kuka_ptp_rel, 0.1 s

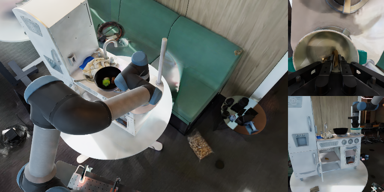R joints -198 -56 92 -130 -92 -109, 680 -94 514, 7 -7 -100, 100 2 7, 11. Camera 52 -321 1535, 49 18 -85, 35 -94 0

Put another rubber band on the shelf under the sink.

PTP_REL {A1 0.01, A2 0.00, A3 0.08, A4 -0.12, A5 0.02, A6 -0.19}
GRIP(0.2)
